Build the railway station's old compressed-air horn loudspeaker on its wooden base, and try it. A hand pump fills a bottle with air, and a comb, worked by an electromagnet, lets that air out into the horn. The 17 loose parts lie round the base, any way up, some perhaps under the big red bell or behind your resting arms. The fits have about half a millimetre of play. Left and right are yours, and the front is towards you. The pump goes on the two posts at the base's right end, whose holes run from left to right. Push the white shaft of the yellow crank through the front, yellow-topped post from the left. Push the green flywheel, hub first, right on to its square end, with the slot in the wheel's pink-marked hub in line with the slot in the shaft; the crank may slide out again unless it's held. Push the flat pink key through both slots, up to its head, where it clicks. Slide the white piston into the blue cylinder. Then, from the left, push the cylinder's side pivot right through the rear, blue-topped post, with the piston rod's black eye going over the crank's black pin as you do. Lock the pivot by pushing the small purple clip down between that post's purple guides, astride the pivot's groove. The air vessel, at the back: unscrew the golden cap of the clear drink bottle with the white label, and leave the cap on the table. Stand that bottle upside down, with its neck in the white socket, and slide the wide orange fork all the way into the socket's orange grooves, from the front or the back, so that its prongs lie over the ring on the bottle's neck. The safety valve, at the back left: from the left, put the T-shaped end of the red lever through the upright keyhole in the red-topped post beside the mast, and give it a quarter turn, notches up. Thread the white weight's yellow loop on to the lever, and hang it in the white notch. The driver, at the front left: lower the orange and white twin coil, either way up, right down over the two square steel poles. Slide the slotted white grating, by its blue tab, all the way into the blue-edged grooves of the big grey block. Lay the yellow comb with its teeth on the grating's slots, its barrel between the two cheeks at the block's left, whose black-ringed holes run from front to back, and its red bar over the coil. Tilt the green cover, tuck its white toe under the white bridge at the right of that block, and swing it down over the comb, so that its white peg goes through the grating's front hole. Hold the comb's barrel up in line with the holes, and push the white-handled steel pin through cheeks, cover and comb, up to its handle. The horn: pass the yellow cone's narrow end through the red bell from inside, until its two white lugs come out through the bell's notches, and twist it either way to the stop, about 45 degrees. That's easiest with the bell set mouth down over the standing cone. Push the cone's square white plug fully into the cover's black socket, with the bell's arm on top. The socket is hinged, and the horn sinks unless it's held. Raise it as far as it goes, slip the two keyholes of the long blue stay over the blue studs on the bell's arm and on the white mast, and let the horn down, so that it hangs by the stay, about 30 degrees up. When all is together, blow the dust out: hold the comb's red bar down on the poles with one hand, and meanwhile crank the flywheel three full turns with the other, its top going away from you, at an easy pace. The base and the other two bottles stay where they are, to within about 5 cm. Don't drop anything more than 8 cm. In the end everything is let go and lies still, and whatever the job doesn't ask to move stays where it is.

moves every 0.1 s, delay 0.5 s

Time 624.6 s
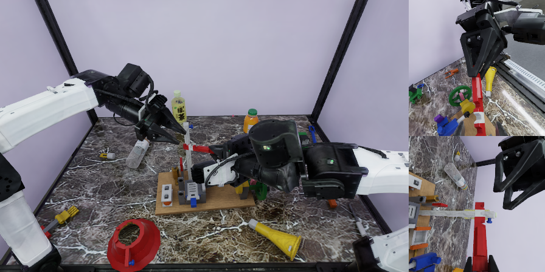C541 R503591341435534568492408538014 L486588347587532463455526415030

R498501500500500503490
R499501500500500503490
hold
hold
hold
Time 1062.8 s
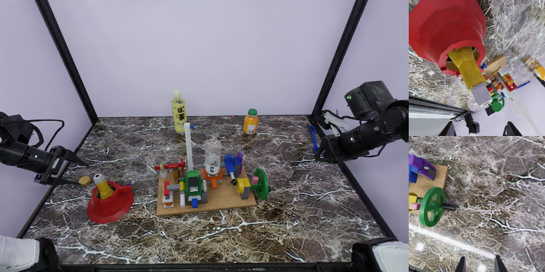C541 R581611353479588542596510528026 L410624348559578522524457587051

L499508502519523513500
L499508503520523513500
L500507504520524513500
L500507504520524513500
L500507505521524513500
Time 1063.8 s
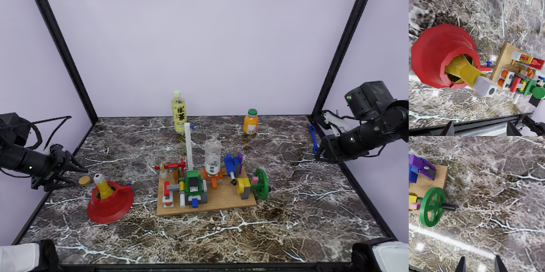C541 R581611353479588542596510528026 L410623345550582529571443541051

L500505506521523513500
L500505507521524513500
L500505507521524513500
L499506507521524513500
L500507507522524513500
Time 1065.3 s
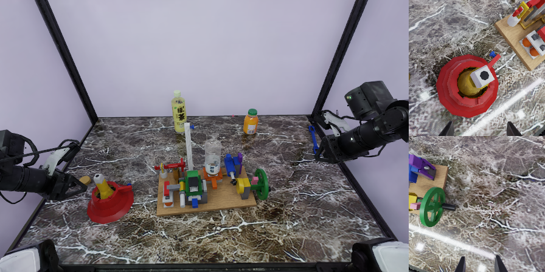C541 R581611353479588542596510528026 L410629342543578544584482449051

L509505514508506499500
L509506513506505499500
L509506513505504498500
L509507512504503498500
L507507511503501498500
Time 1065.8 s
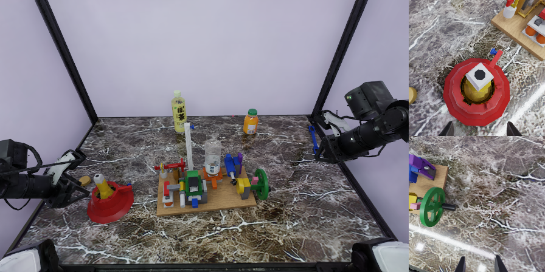C541 R581611353479588542596510528026 L410633343544576549576498436051

L505506509502501498500
L503505508
L503505508
L503505507
L503505507
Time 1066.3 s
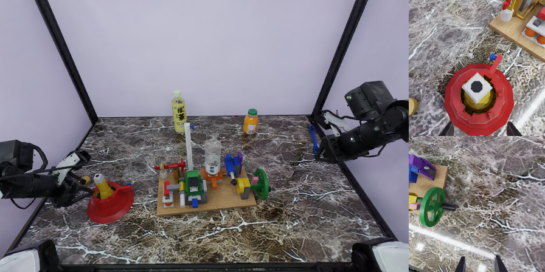C541 R581611353479588542596510528026 L412634345545574550573501432051

L502504506
L501501505
L501499504
L501498502
hold
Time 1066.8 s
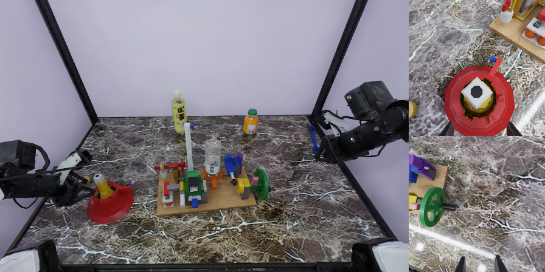C541 R581611353479588542596510528026 L412635346546573550573502432051

L502500499
L502500498
L502500498
hold
hold
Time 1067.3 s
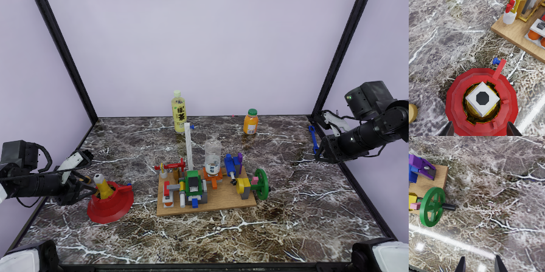C541 R581611353479588542596510528026 L412636348546572551573502432051

hold
L503502501
L504504503500502499500
L507508507
L507510510501502499500
L508511512
L504507511
L502504511
L500504511503499501500
L500506510
L500508510
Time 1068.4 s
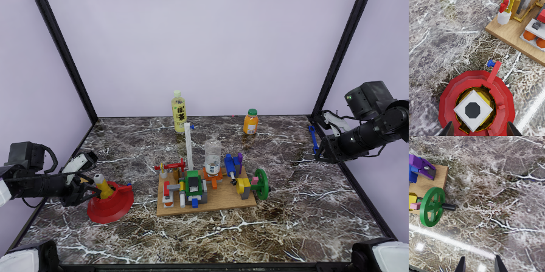C541 R581611353479588542596510528026 L416639348549572549571499429051

L500506509
L499504509502498503500
L498504508502498503500
L496503507501498503500
L494504506501497503500
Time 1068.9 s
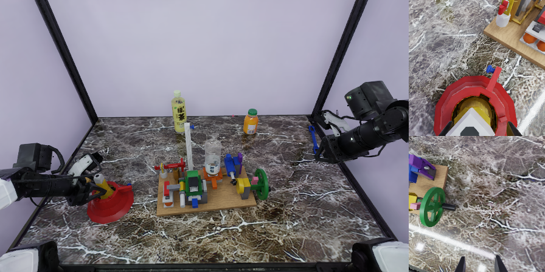C541 R581611353479588542596510528026 L418641350551571548570499428051

L493503506500497504500
L493502505501497504500
L494502505501497504500
L494502505501498504500
L495502504501498503500
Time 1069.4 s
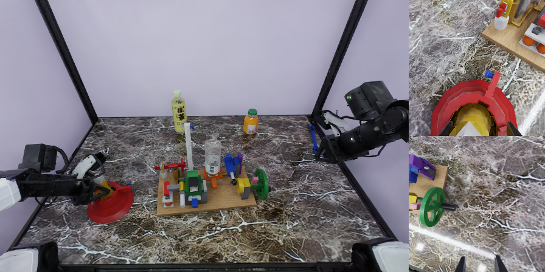C541 R581611353479588542596510528026 L420642352553570548569498427051

L496501503
L497500502
hold
hold
hold
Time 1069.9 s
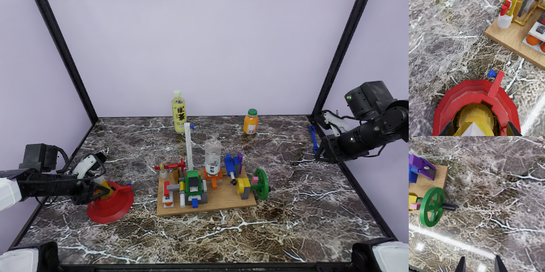C541 R581611353479588542596510528026 L419642352551571549570500428051

hold
L501499500500501500465
L501499500500501500465
L501499500500501500477
L500499500500500500489
L500499500500500500489
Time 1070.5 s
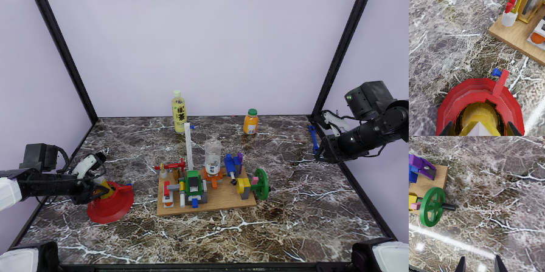C541 R581611353479588542596510528026 L418643353549571550570501429051

L501499500500500500489
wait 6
L500498500
L500496500
L499493500500495500490
L499491500500491500490
L499490500499484499490
L498489501500478499490
L496491501499473499490
L494496501498470499490
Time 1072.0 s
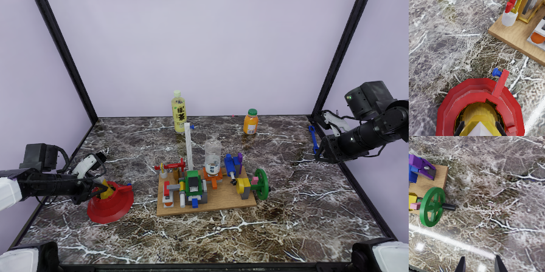C541 R581611353479588542596510528026 L418643353549572550571501429028

L491499502498467499490
L489501503498466499490
L487499504499464499490
L486498505500463499490
L485496505501463499490
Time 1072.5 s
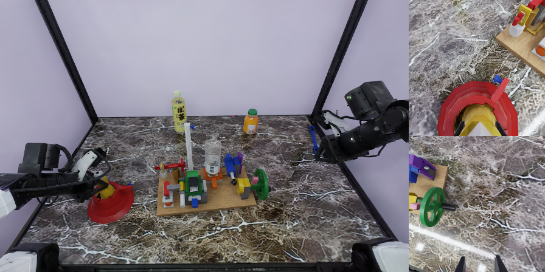C541 R581611353479588542596510528026 L420638353540571558581502441028

L484493505502463499490
L483490506502462500490
L484486507503462500490
L484485507504463500490
L483486506505464501490
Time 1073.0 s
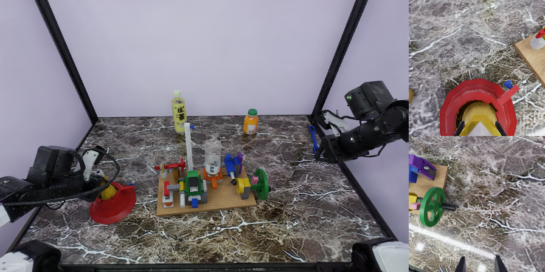C541 R581611353479588542596510528026 L421637352521572566595501469028

L483488504505469501490
L483489503505475501490
L484491503505482501490
L485492502505488502490
L488491502505492502490
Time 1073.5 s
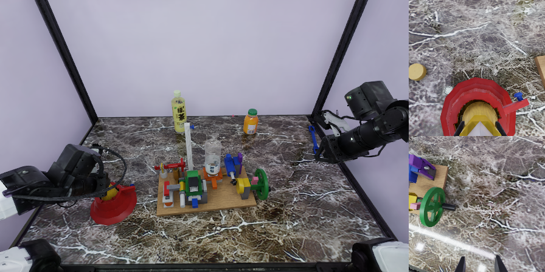C541 R581611353479588542596510528026 L420635352495574567600501506028

L490492503504494503490
L491492503504495503490
L493493503504496503490
L494495502503498503490
L496497501
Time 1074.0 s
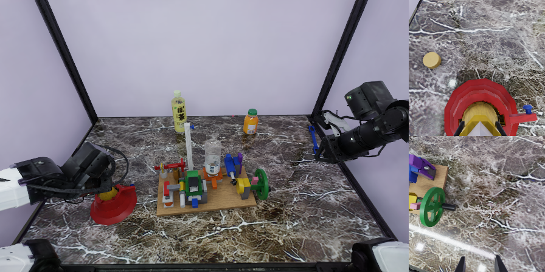C541 R581611353479588542596510528026 L418635352484574565597501523028

L498499500
L499499500
hold
hold
hold
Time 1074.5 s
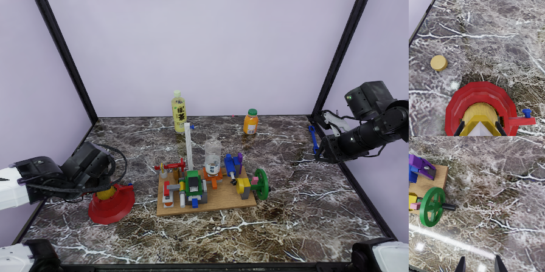C541 R581611353479588542596510528026 L416633353479572567596502528028

hold
hold
L501499499500499500490
L501497499501497499490
L500496499501497499490
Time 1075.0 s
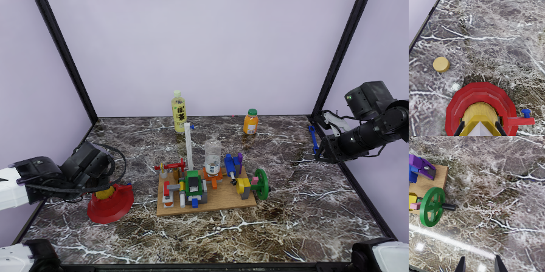C541 R581611353479588542596510528026 L416633353479571567596502528028

L500496499501496499490
L499497499500497499490
L500497500
L499497500
L498497501
L499495500
L500492500
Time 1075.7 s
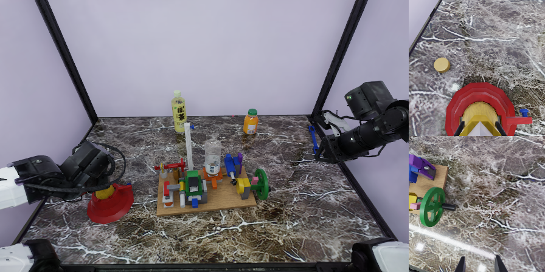C541 R581611353479588542596510528027 L416632353478570568596502529028

L501489500
L500488500
L500490499
L500492500
L500496500
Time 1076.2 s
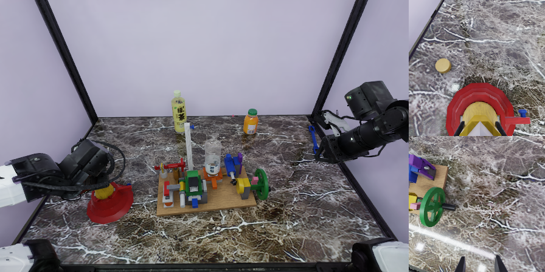C541 R581611353479588542596510528027 L416630353478570568596502529028

hold
hold
hold
hold
hold
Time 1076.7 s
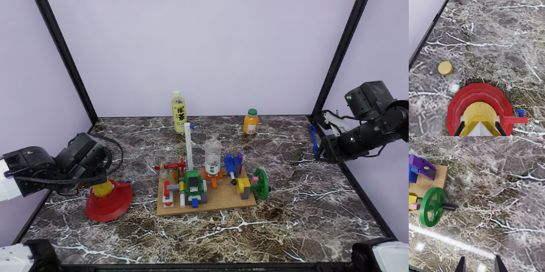C541 R581611353479588542596510528027 L416625353478570568596502530028

hold
hold
hold
hold
hold
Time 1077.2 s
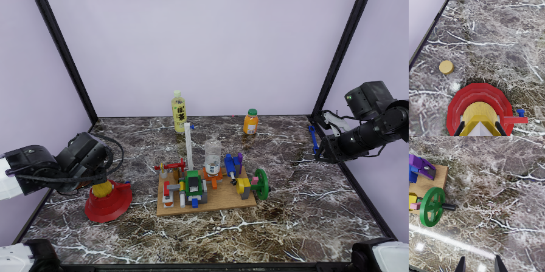C541 R581611353479588542596510528027 L416625353477571567595502531028

R498493499500499500473 L498495500501503501490
R495485498501499500473 L496490499502506501490
R488466495504497501486 L490476498504513502490
R482451493506496501500 L487465496506519502490
R478440489506496501500 L484457495506525502490
R478437487505497501500 L487454495505530503490
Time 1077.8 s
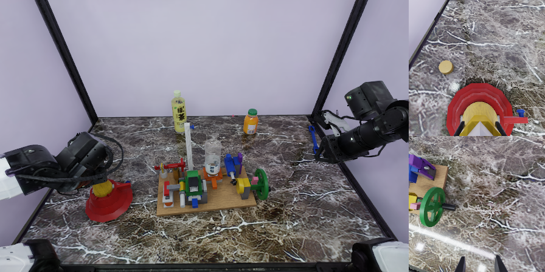C541 R581611353479588542596510528015 L416625353477571567595501531028

R476444484505498500500 L491455495504534505490
R475451482505498500500 L495456494504538506490
R472469480506497500500 L503463495503539506490
R470482481508498500500 L509465494504540505490
R472493485509499499500 L517467495506540503490
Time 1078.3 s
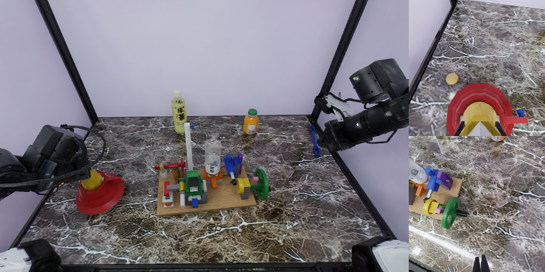C541 R573594352474583549593508536000 L409614352485564575598499521028

R470495487512499501500 L519468496507539502490
R469495491515500503500 L519468498507539501490
R465494492518500504500 L518467499507538500490
R474491499515502505500 L522474500507533499490
R473489501515502506500 L524474498509533498490
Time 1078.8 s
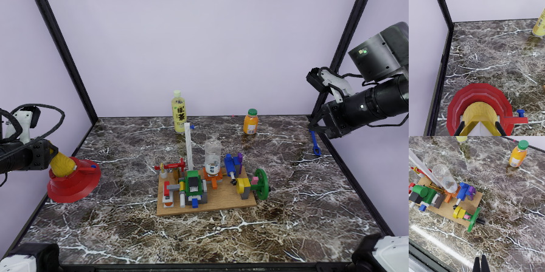C541 R559578344466577553587505549000 L398597349497560580600505500028

R470489501516502506500 L525474495509532497490
R461492494517498506500 L520467494510531496490
R469493496513499505500 L518472498510526496490
R469493499514500505500 L530481497509526494490
R466492498515499506500 L541486495508525492490
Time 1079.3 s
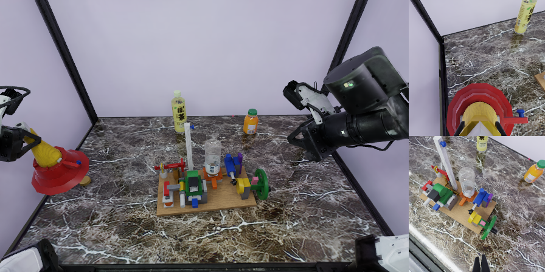C541 R545579337460570559581497558000 L394587348513560579597510477028

R458494492517497505500 L546484494508524491490
R466494494513497504500 L540482496509520491490
R468497497514498504500 L545486497508518489490
R470500497514498505500 L551491497506516488490
R465505493515497504500 L561495497505517487490
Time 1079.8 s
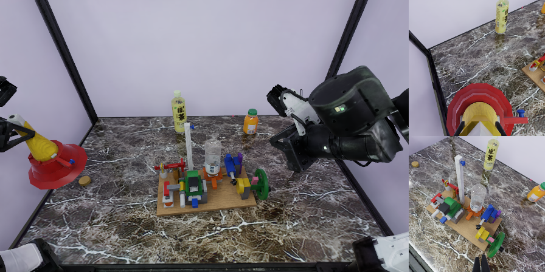C541 R534578333454559566578491562000 L395581348528560575590512457028

R472502494512497504500 L544496499504511488490
R474508497511498505500 L537497502502507489490
R478516498511499505500 L536497506502505489490
R476525496511498505500 L545503508500509489490
R481514496509498505500 L536500506501506490490
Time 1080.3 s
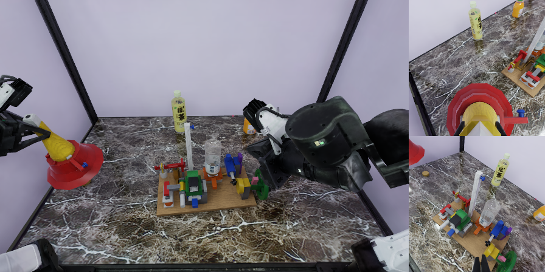C541 R521580328447548570572483567000 L408580346545558568580509440028

R481511497508499507500 L533496507502504490490
R480513497508499507500 L535496509502504490490
R479524495508498505500 L547499506501508490490
R483520497507499503500 L538497504502507491490
R486511498506499504500 L537496507502505490490
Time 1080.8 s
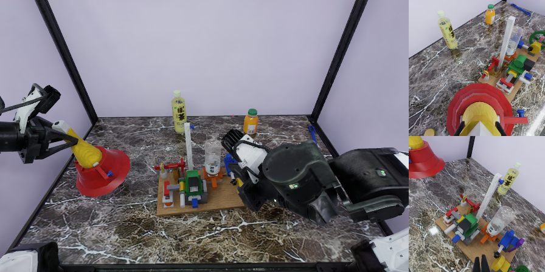C541 R512592325442541571567475569000 L427583342559555559570502428028

R489502499505500506500 L539497509501505490490
R491504499505500506500 L549500507500509490490
R493505499504500504500 L541499505500508491490
R496503500503501502500 L540499506501507490490
R498498501502501502500 L543497504501508489490
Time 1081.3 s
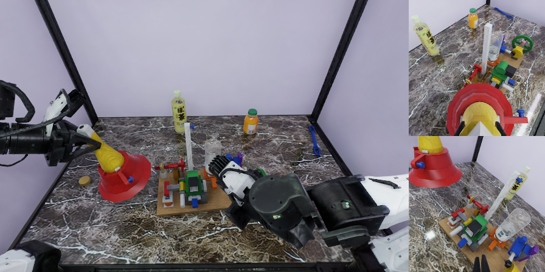C541 R506600323439536571565471570000 L438584342564554554565498424028

R499497501501502502500 L550498503501510488490
R499498501 L543494501502510489490
R499498501 L539496503501508490490
R499498501 L535494501501508490490
R500498500 L535493499502509489490
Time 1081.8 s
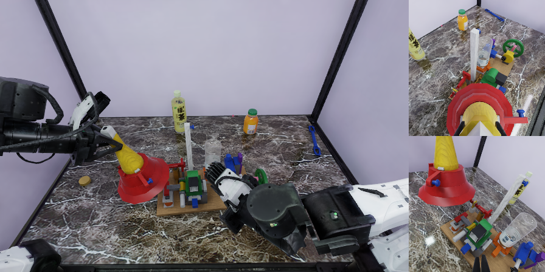C541 R504602322437531571565471570000 L450587343569554548561493421028

R500498500 L534492497502509489490
L529493498502508490490
L525493497501507491490
L521493497502507491490
L520493497501507492490
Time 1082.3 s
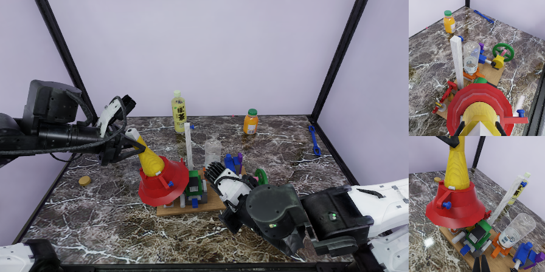C541 R503602323438530572566471569000 L463590344574553542555489417028

L519493497502507492490
L520494496501507492490
L520492495501508492490
L517492495502507492490
L514492496502507492490
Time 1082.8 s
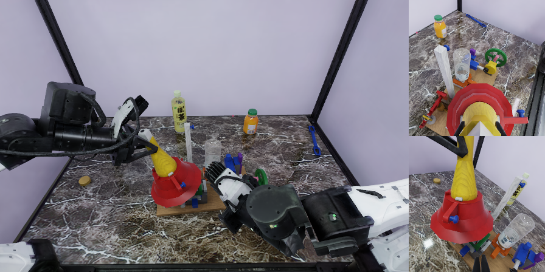C541 R503602323438529573567471569000 L470591344577551539551486415028

L511490495502506492490
L510490495502506492490
L510492495502506493490
L509492495502506493490
L509492494501506493490
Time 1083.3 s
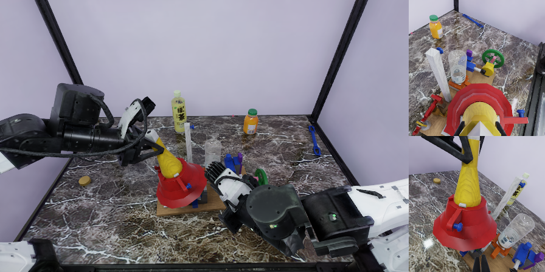C541 R503602323438529573567471569000 L473592344578551537550485415028

L508491494501506494490
L506491495501504495490
L503493497501503497490
L501496498
hold
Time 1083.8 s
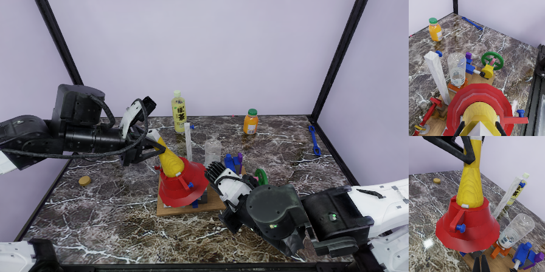C541 R503602323438529573567471569000 L475592344580548536548485414028

hold
L498500500
L498500500
L498500500
L498501501
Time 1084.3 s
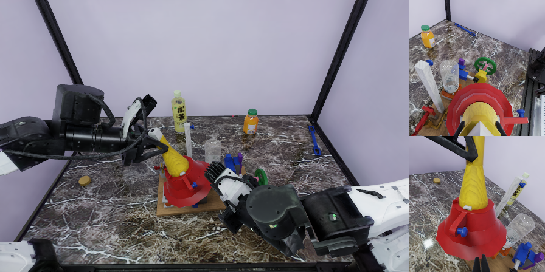C541 R503602323438529573567471569000 L477590343583544533544483412028

L498501501
L499501501
L499502500
hold
R498502503
R496503506501501501500
R491507509501502502500
R486509511501502503500
R485509515501502503500
R486506516501502503500
